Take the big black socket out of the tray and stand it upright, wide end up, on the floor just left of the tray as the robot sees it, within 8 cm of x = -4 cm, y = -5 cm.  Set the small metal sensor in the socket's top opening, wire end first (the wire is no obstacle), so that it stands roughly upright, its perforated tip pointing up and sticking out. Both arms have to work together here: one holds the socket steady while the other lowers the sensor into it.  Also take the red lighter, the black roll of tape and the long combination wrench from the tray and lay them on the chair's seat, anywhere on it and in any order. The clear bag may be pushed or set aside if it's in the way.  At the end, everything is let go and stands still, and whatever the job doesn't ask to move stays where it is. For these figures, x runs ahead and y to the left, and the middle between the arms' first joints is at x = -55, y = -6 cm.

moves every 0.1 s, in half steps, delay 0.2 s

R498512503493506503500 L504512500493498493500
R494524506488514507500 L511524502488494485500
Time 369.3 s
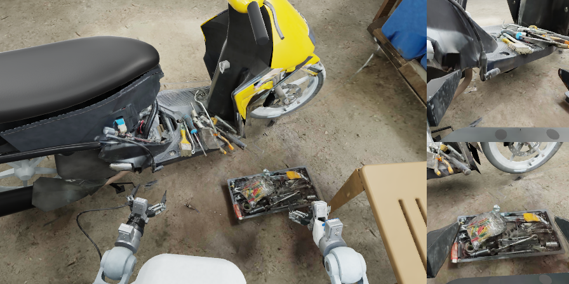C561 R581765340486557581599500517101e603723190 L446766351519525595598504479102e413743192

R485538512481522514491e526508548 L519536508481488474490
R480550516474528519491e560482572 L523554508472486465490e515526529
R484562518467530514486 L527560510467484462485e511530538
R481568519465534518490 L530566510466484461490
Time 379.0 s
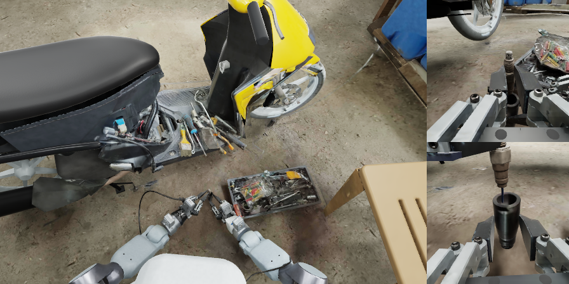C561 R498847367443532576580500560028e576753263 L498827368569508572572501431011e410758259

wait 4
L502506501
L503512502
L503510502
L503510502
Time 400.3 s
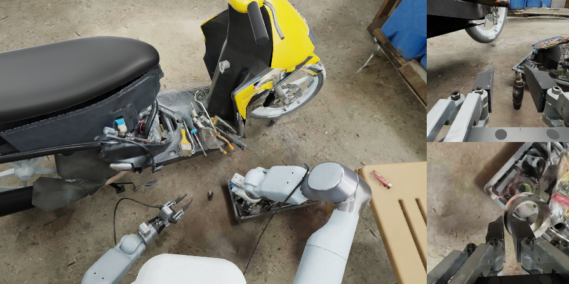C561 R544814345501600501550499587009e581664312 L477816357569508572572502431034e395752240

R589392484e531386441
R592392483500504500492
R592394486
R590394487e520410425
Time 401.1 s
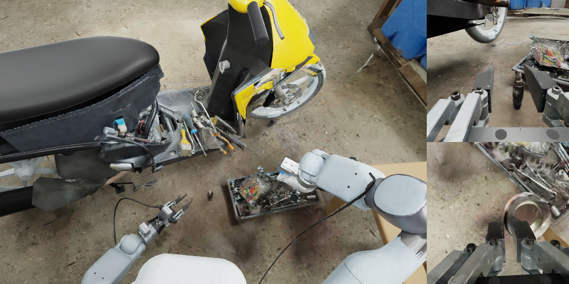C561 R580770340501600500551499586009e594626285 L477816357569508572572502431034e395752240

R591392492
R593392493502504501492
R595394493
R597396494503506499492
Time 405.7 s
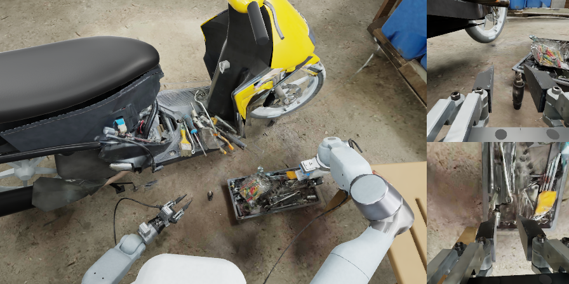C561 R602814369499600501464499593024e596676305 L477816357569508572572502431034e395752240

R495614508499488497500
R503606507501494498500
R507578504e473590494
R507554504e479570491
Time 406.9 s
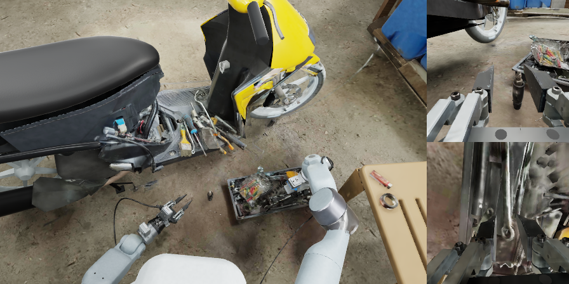C561 R600842370500600501457499590024e585704307 L477816357569508572572502431034e395752240

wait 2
R501504506
R503510507
R502512504
R502512501
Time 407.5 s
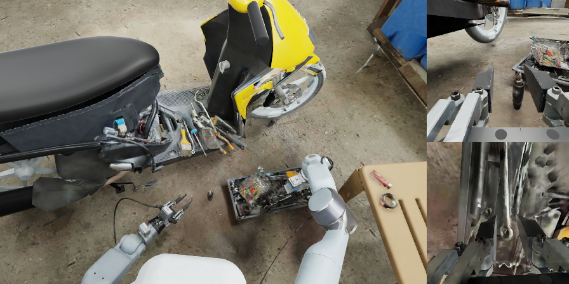C561 R600842371500600501457499590024e584705307 L477816357569508572572502431034e395752240

R502514501
R500512500
R500514500
R500514500
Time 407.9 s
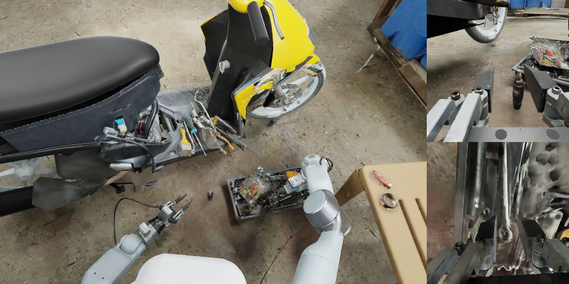C561 R601845372500600501457499590024e582710307 L477816357569508572572502431034e395752240

R498514499
R498512499
R500514500
R499512497
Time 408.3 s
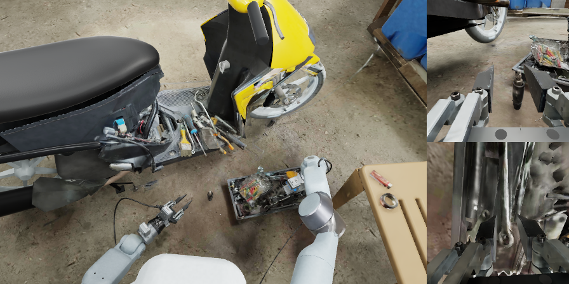C561 R601847372500600501457499590024e580714306 L477816357569508572572502431034e395752240

R501506498500502500477
R500502500500502500477
R498502499500500500486
R496502500500500500492
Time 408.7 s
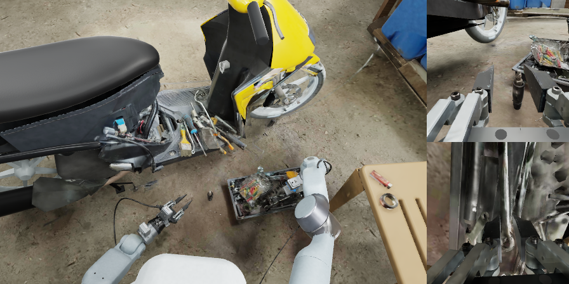C561 R601848372500600501458499591009e578716305 L477816357569508572572502431034e395752240

R496502500500500500492
R496502500500500500492
R496502500
R497502498
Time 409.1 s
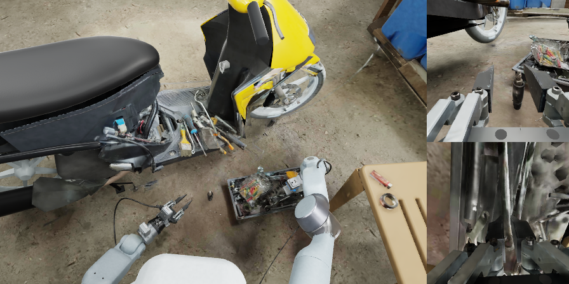C561 R601848372501600501458499591009e578716305 L477816357569508572572502431034e395752240

R497502498
R496502500
R496502500
hold
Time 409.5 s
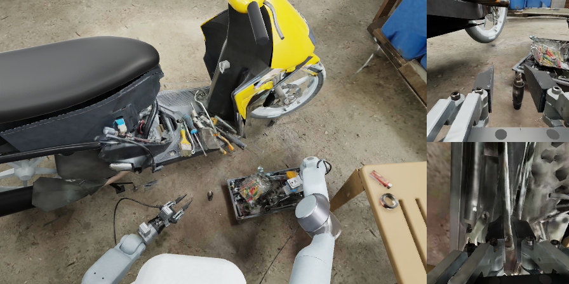C561 R601848372500600501458499591009e579714306 L477816357569508572572502431034e395752240

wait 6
R498476499
R498448499
R504402498
R502376497
R500362493500508504492
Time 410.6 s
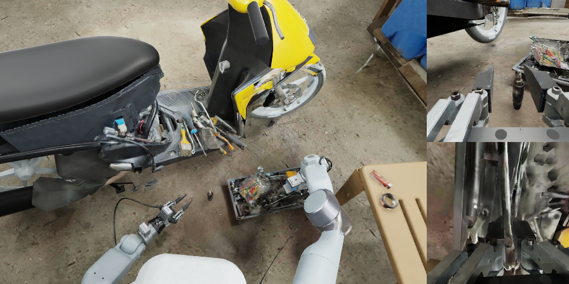C561 R601838372501600501458499591009e586701306 L477816357569508572572502431034e395752240

R499360487500516504492e578386460
R506360483501522503492e577400443
R499358487503528507492
R499356487501528506492
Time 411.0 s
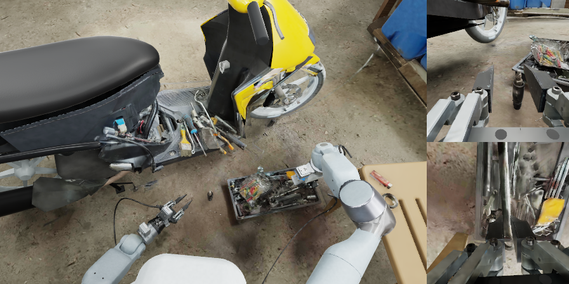C561 R603807369500600502471498596009e602675300 L477816357569508572572502431034e395752240

R506356487501528506492
R506356487502528504492e548444429
R510358488502530504492e548456426
R504358491503530507492
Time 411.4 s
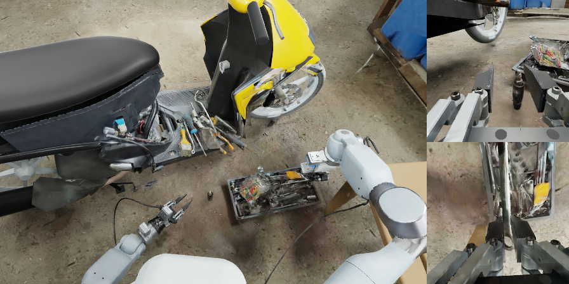C561 R605782366498600501490498599009e611661289 L477816357569508572572502431034e395752240

R508356491504530505492
R523358484504532505492
R533362478504534505492
R558378466504536505492
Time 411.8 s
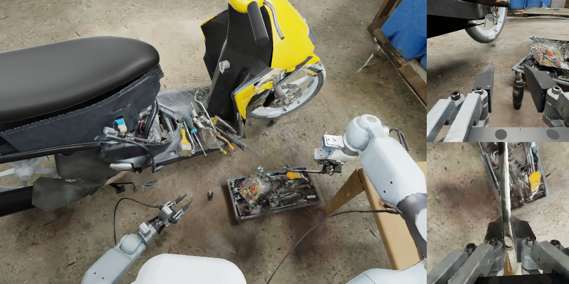C561 R607750362495600503516497599009e618652274 L477816357569508572572502431034e395752240

R576394456504538505492
R604426443502540504492
R615446441502538504492
R625474436502536504492
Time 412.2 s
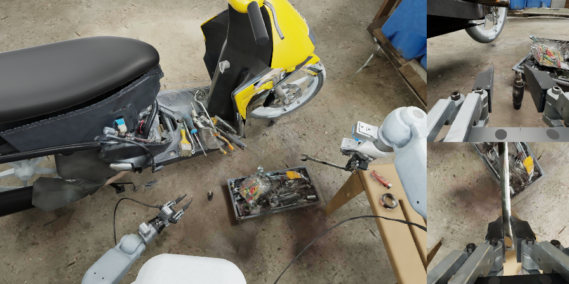C561 R620732354494600506539497592009e623650261 L477816357569508572572502431034e395752240

R627490437502534504492
R629500433501534506492e515516450
R629500433502534504492e506502461
R633500431501534503492
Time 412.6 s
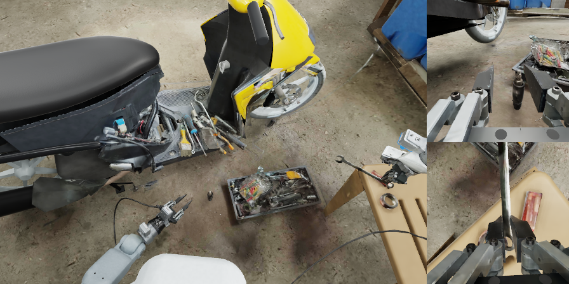C561 R645729341492599509559497580009e627653250 L477816357569508572572502431034e395752240

R633502431501532503492
R629506433502532504492
R627508432501534503492
R590536449499524502492e499504516
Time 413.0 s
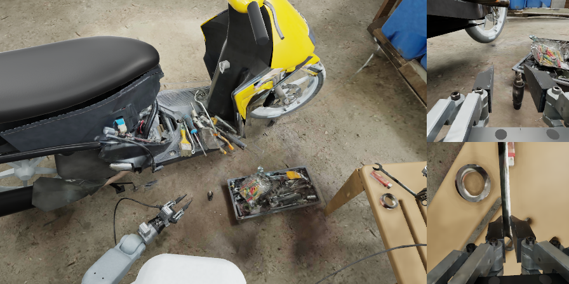C561 R670729328492599512575498566009e628653246 L477816357569508572572502431034e395752240

R558560466498514499492
R525562480497506501492
R509552487
R502526497500500500516
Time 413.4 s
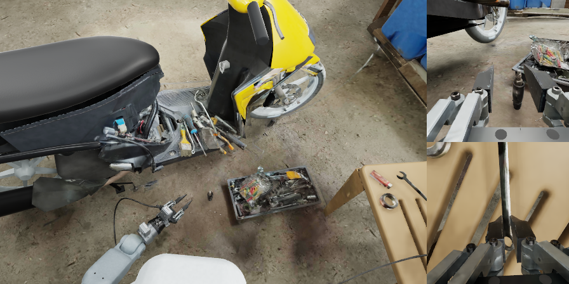C561 R682738321493599512583499556009e628655248 L477816357569508572572502431034e395752240

R499510497500500500516
R501502498500500500513
hold
hold
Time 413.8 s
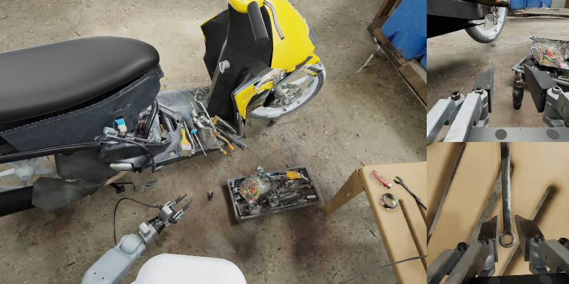C561 R682742321493599512583499556024e628656248 L477816357569508572572502431034e395752240

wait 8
R500478500
R500456500
R490422512
R478400524
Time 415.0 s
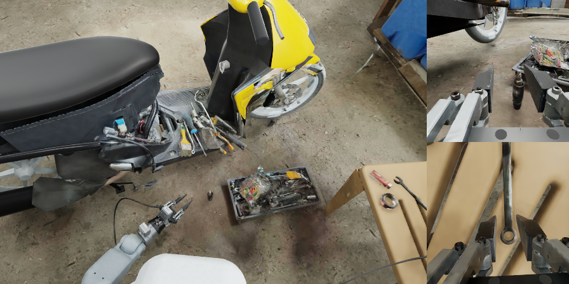C561 R683738320493599512583500556024e627654248 L477816357569508572572502431034e395752240

R467404536
R468420531
R476450518
R485466512
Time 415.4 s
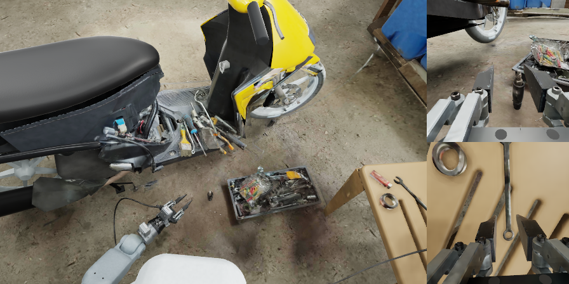C561 R676720327492599513583499556024e624645251 L477816357569508572572502431034e395752240

R493484503
R500492500
hold
hold
